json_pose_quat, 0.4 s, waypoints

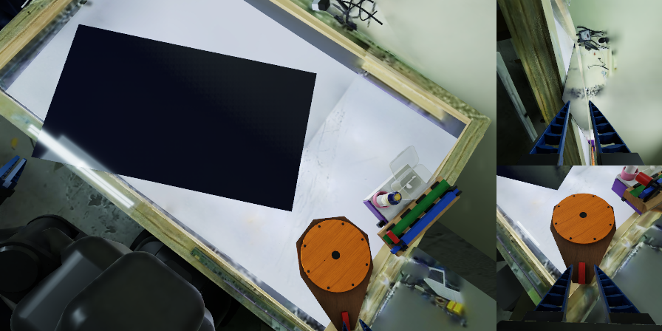R 238 -447 68, 46 43 -78, 70 -71 2, 39. L 39 535 39, 99 11 -7, 8 -14 99, 34. Camera 249 -66 927, 18 9 -98, 60 -80 4
{"right": {"position": [0.238, -0.447, 0.068], "rotation": [0.119, -0.871, -0.361, -0.311], "gripper": 0.039}, "left": {"position": [0.039, 0.535, 0.039], "rotation": [0.416, 0.527, 0.506, 0.541], "gripper": 0.034}}

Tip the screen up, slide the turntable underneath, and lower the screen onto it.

{"right": {"position": [0.228, -0.457, 0.069], "rotation": [0.122, -0.878, -0.347, -0.307], "gripper": 0.040}, "left": {"position": [0.030, 0.519, 0.002], "rotation": [0.449, 0.450, 0.546, 0.545], "gripper": 0.035}}
